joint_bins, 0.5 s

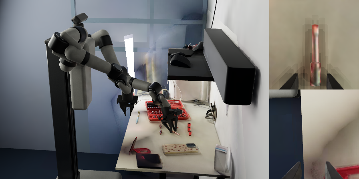R joints -66 92 -81 -125 7 18 -55, 302 -285 154, 0 17 -99, 100 -1 0, 22. L joints -16 -27 -28 -61 -29 56 -27, 539 -174 13, 34 -40 -85, -77 -64 0, 26. Camera 489 -1752 825, -10 93 -34, 99 10 0

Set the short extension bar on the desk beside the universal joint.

128 128 128 128 128 128 128 66 124 149 105 66 141 179 115 76
